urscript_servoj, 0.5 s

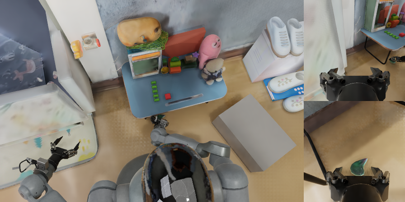R joints -36 78 -43 66 88 15 54, 464 -38 31, 59 -10 -80, -42 -89 -20, 87. L joints 96 -71 -90 -114 -5 28 75, 296 455 390, 74 -30 -60, -38 -93 0, 97. Camera 50 41 1545, 34 -2 -94, -10 -99 -1
servoj([-0.6351, 1.3580, -0.7538, 1.1463, 1.5324, 0.2684, 0.9457]) # right
rq_move(27) # right
servoj([1.6723, -1.2418, -1.5665, -1.9827, -0.0853, 0.4852, 1.3044]) # left
rq_move(0) # left

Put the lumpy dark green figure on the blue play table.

servoj([-0.6322, 1.3810, -0.7457, 1.0922, 1.5424, 0.2722, 0.9184]) # right
rq_move(166) # right
